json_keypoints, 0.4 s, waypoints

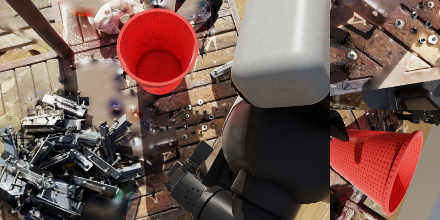R 351 -244 167, 23 91 -33, 93 -12 34, 92. L 98 183 17, -2 -12 -99, -99 16 0, 20. Camera 160 203 1162, 9 -16 -98, -86 -51 0
{"right": {"points": [322.4, -353.9, 206.5, 298.2, -237.8, 147.8, 402.9, -250.9, 185.6]}, "left": {"points": [101.3, 196.9, 136.2, 78.6, 185.9, 17.1, 118.2, 179.4, 16.9]}}

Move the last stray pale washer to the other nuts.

{"right": {"points": [322.4, -354.0, 206.5, 298.2, -237.9, 147.7, 402.7, -250.9, 185.4]}, "left": {"points": [123.5, 168.5, 164.7, 108.0, 153.6, 45.8, 136.1, 148.6, 46.1]}}
